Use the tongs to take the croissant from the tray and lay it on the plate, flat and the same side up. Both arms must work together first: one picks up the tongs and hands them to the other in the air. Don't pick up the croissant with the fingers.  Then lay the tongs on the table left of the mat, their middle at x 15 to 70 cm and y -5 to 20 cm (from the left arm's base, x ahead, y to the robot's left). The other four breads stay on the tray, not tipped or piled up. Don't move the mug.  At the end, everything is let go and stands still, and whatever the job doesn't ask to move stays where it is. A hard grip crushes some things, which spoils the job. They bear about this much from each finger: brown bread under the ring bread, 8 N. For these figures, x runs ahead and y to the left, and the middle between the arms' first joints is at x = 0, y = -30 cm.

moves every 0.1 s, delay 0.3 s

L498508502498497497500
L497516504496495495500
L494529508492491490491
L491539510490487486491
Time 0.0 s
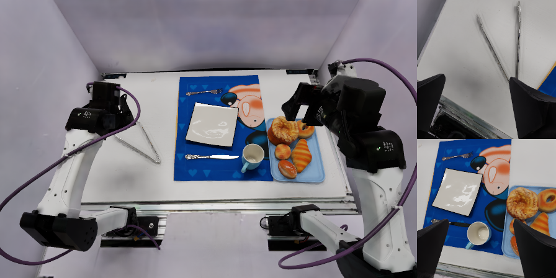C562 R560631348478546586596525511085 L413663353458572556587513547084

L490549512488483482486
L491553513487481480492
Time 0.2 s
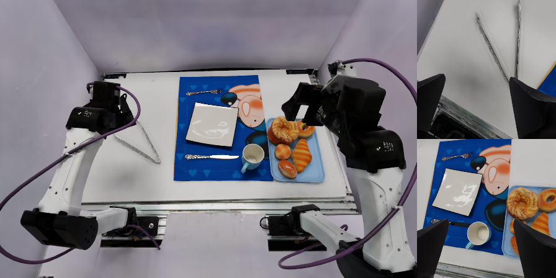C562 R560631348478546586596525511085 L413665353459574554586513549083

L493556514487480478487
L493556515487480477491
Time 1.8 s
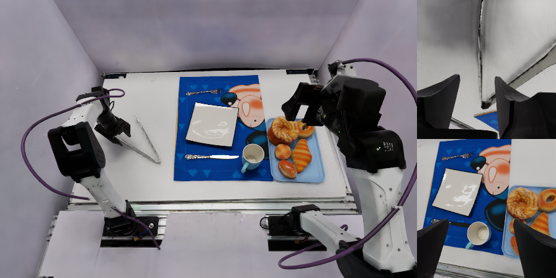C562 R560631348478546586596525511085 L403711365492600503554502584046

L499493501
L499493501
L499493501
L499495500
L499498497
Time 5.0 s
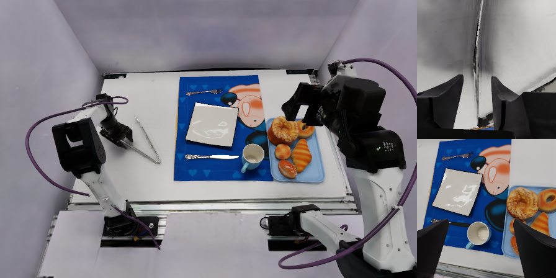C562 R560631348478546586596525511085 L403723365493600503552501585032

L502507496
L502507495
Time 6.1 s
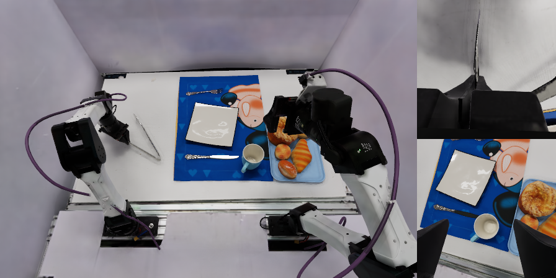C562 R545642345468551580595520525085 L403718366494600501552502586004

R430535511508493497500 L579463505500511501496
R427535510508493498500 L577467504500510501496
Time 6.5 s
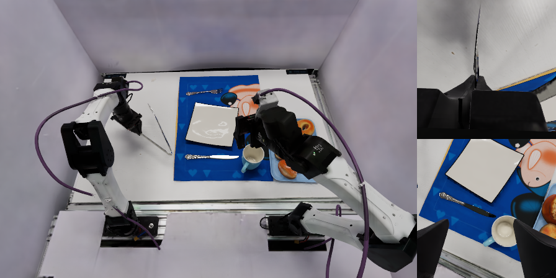C562 R523657343461554575591511540085 L423704370494600504562500579004

R426535509508490499500 L544489499496505502496
R428535511507490499500 L534491498497503502496
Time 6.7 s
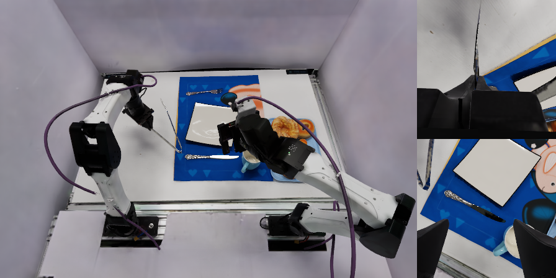C562 R512665343458555572589507546085 L436698373495600507567498574004

R440530521507493500500 L519493495498501502496
R448523531507495502500 L508494495
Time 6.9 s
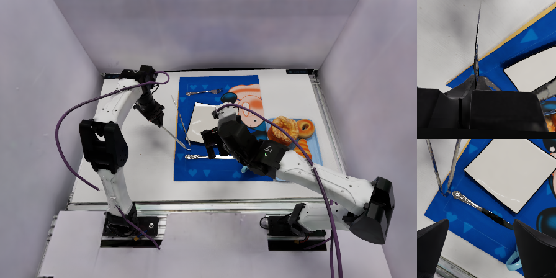C562 R500672343455556570586505552085 L445696375495600507570499571004

R456511541508497505500 L503496495
R460505546508498507500 L501497497
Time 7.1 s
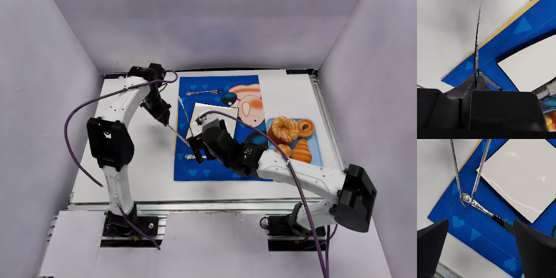C562 R490681343453558567583501556085 L450695375495600505572500570004

R466501546508499508500 L502497499
R471499543508499508500 L502497500
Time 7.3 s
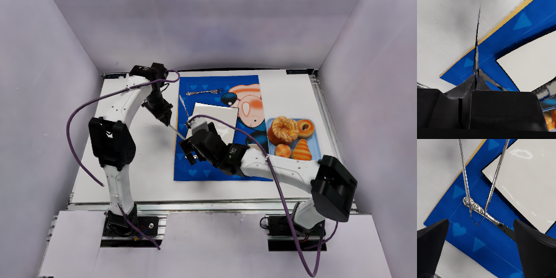C562 R483689347453559566581498558085 L451695374495600504571501570004

R473496534510498510500 L502497500
R474494529512498511500 L502497500
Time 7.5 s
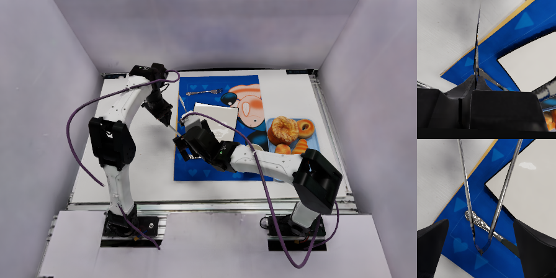C562 R478692353452557567581498559085 L451695374495600504571501570004

R477494523514498512500 L502497500
R479495520515498512500 L502497500
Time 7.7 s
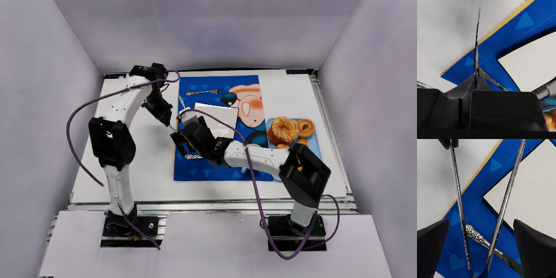C562 R474695359452555569581498558085 L451695374495600503571501570004

R487494514512499510500 L502498500
R493494510509499507500 L503498499
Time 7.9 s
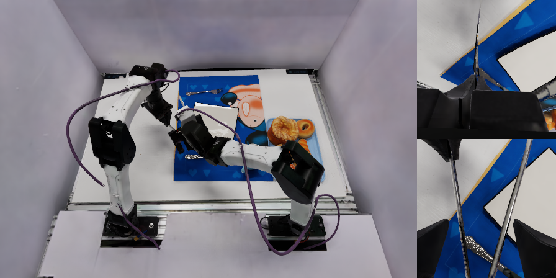C562 R471696362449550570581499559085 L451695374495600504571501570004

R496491507506500505500 L504498499
R498492506505500504500 L505498498
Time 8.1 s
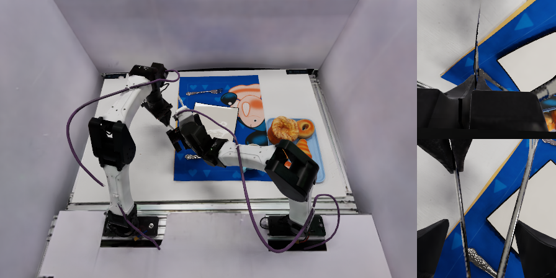C562 R468696364447544572580499560085 L451694374494600504571502570004

R498494505504500503500 L505498499
R499495504503500502500 L505498499
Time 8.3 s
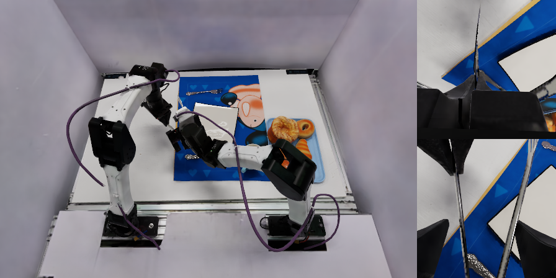C562 R467696365445541573580500560085 L450694374493600504571502571004

R499496504503500502500 L505498499
R500497504502500502500 L505498499
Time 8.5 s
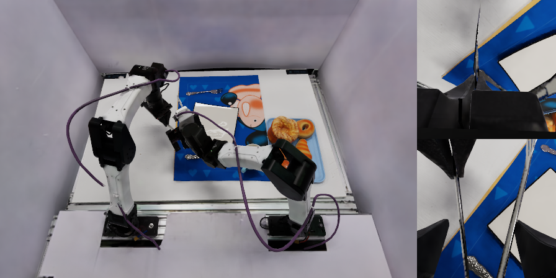C562 R467695365445539574580500560085 L450694374493600504571502571004

R500497503502500502500 L505499499
R500497503502500502500 L505499499
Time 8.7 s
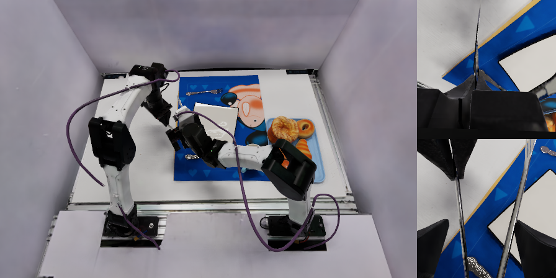C562 R467695366445539574580500560085 L450694374493600504571502570004

R499497503502500502500 L505499499
R499497503502500502500 L504498499
R499497503502500502500 L504499499
R499497503502500502500 L504498499
R499497503502500502500 L504499499
R500497503 L504499499
R500498502 L504499499
L504499499
L504499499
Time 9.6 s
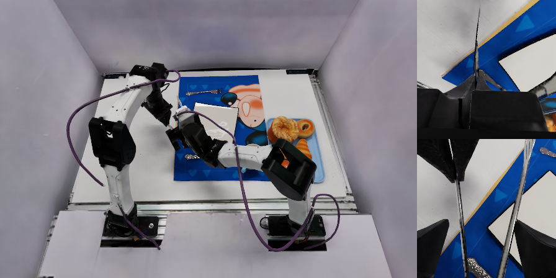C562 R467695366445538574580500560085 L450694374493600504571502570004

L503498499
L502499500
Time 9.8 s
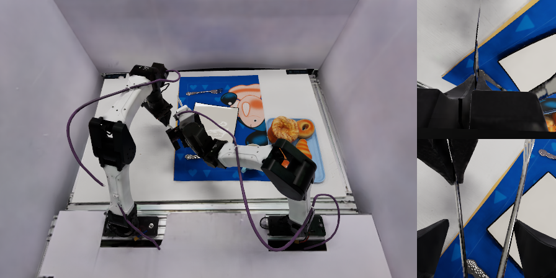C562 R467694366444537574580500560085 L451694374493600504571502570004

hold
hold
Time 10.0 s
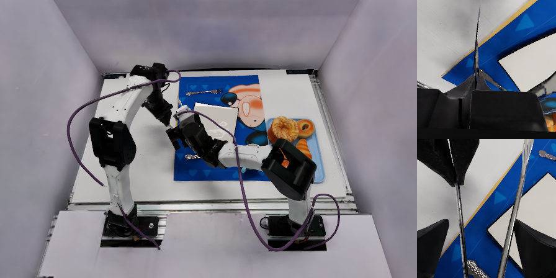C562 R467694366444536575580500560085 L451694374492600504571502570004

hold
hold
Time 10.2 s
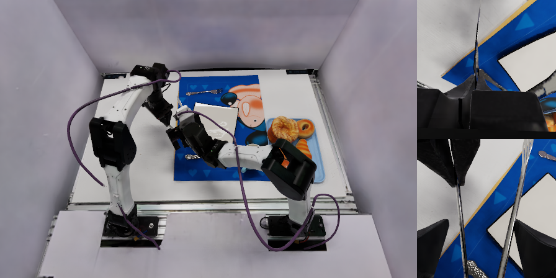C562 R467694366444536575580500560085 L451694374492600504571502570004

R500501500500500500462
R500501500500500500462
R500501499500500500473
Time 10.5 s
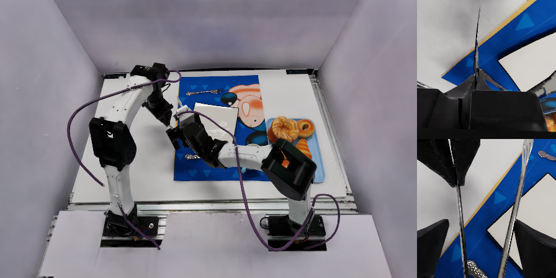C562 R467694366444536575580500560085 L451694374492600504571502570004

hold
L498499500
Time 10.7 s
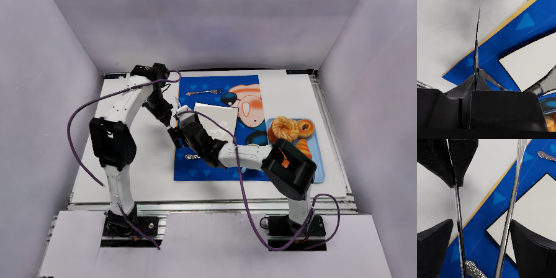C562 R467694367444536575580500560062 L452694374493600504571502570004

L498499500
L498499500
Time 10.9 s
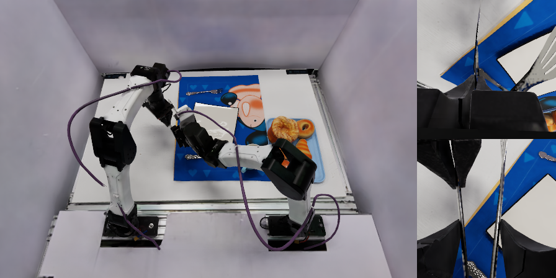C562 R467694367444536574580500560049 L452694374493600504571502570004

L498499500500501500536
L498499500500501500536
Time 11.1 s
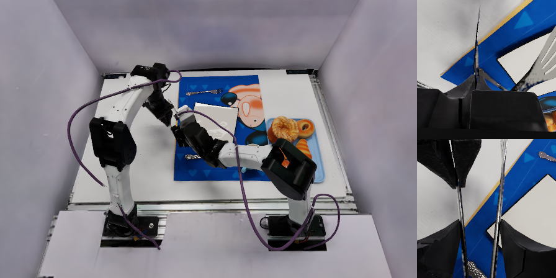C562 R467694367444536574580500560049 L452694374493600504571502570004

L498499500500500501530
L498499501
R500497501 L498499501
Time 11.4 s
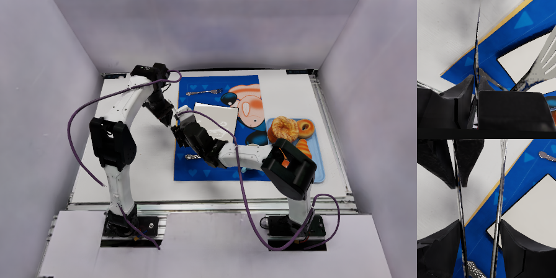C562 R467694367444536574580500560049 L452694374494600504571502570023

R500497501 L498499501
R500498501 L498499500
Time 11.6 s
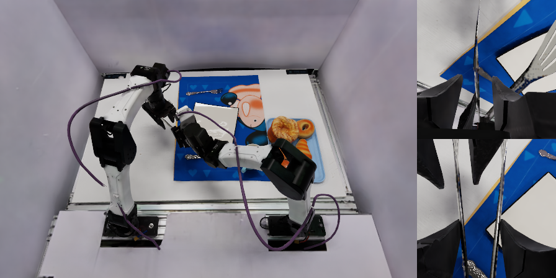C562 R467695367444536574580500560049 L452694374494600504571501570039

R500498501 L495488496
R500498501 L492477492
R511494496 L480463482502503502500
R523490491500502500500 L469454473503505503500
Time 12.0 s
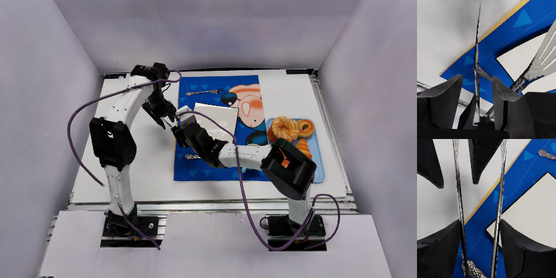C562 R467695367444536575580500560049 L452694374494600504571501570039

R543482485498507499500 L450452459506510505500
R556463482497512501500 L433456450507513507500
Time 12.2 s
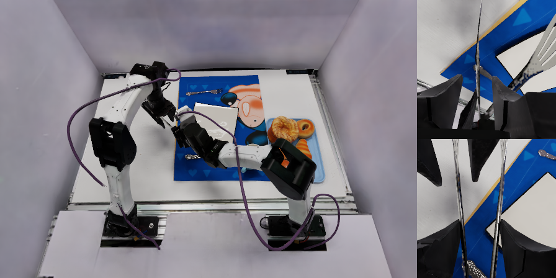C562 R468695367444537575580500560049 L452692374494600505572501570039

R569447483497520503500 L421466444507516509500
R579445484495525503500 L420471449509518510500
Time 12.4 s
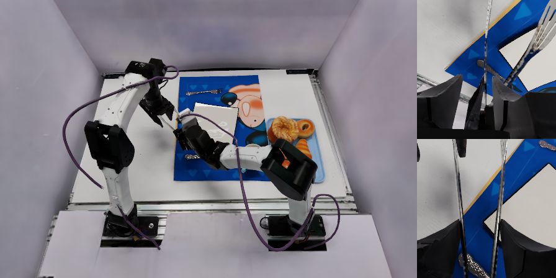C562 R471699364446541574580498560049 L450685371495600508574498567039

R589458483492529500500 L422476453510520511500
R596473481488531496500 L424477455510522511500
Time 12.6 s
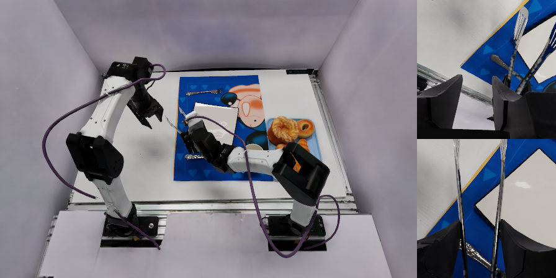C562 R479696361450543575583498556049 L441677363494599513577496564039

R600486477486533494500 L425477456510523511500
R602493473485534494500 L427477457509524510500
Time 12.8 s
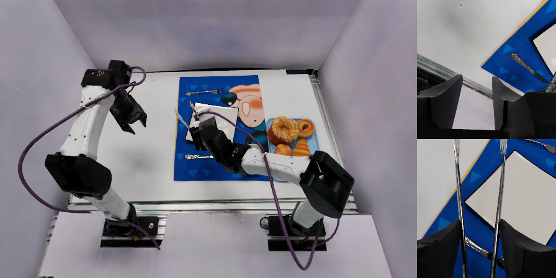C562 R490685359456541580588502547049 L429671353492598518580495559039

R604498470486536495500 L436481461508524509500
R605499468487537495500 L444484464506524508500
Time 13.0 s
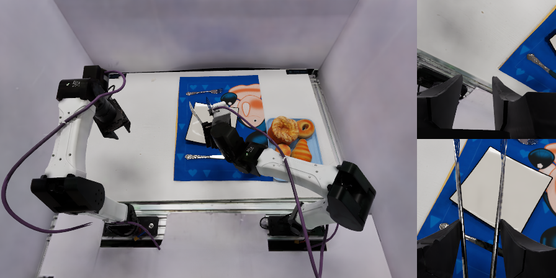C562 R502678357468544584594504534049 L417666346489596525584496553039

R605503466489539496500 L459490472504523506500
R605506464490539496500 L469493479503521504500
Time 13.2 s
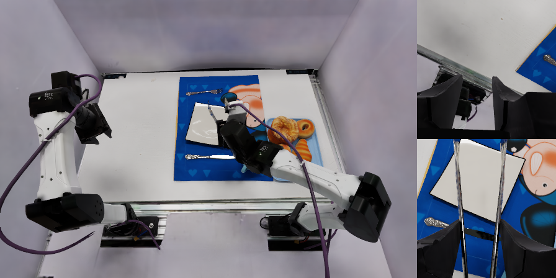C562 R516676354481549585598505519049 L405661338486594532588497548039

R603509462491540497500 L484496491503517502500
R603511461491540497500 L493496498503513501500
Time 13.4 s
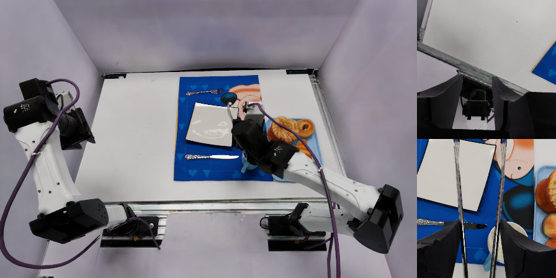C562 R530674350495554584600506502049 L396658332485592536591499542039

R594511463492537496500 L499497503503509501500
R586510464492534496500 L499497503502505501500
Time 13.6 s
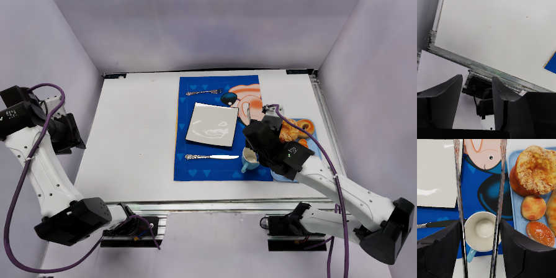C562 R544674346510557582598506484049 L391657328486592537593500536039

R567508469493526496500 L498497503502503501500
R554506473493521496500 L498497503502502500500
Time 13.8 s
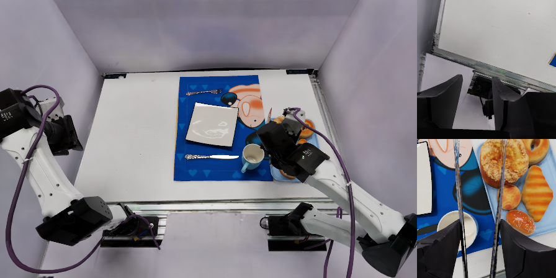C562 R558675342525560576593507464049 L390657328488592538595500530039

R532505480494512496500 L498497503
R518505486495506497500 L498497503
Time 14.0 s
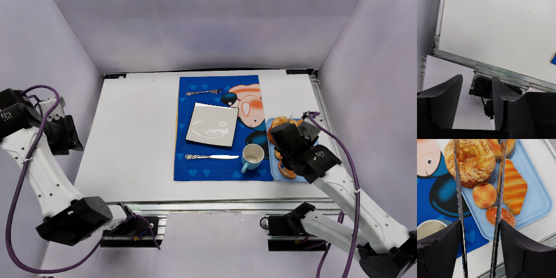C562 R571676338537561569586506449049 L390657328489592539596500528039

R509504490496502497500 L498498503
R507504491497501498500 L498499503
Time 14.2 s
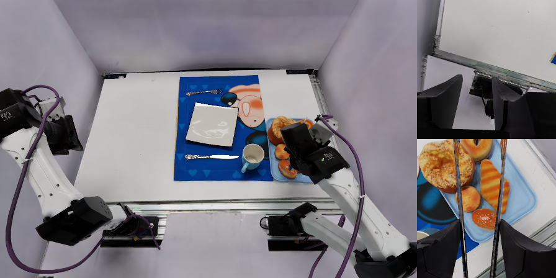C562 R578676335545562564580505440049 L390657328489592539596500528039

R505503491497501498500 L498499503
R505503492497501498500 L498499503
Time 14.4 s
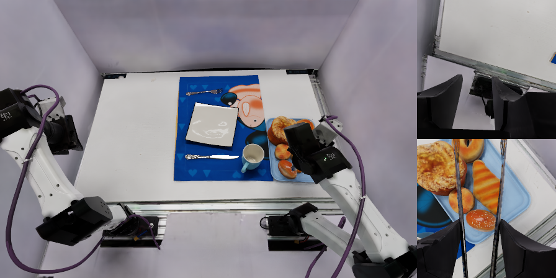C562 R580676335547563562578504438049 L391656328489591539596500527039

R505502492497501498500 L498499503
R505503492497501498500 L498499503
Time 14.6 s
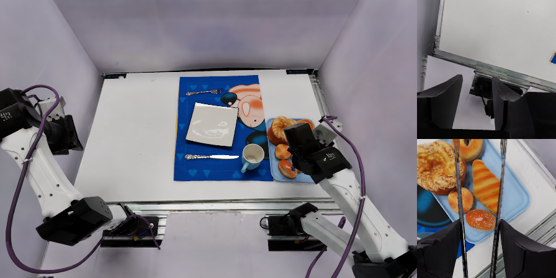C562 R580676334547563562578503438049 L391656328489591539596500527039

R505503492497501498500 L498499503
R505503492497501498500 L497499503
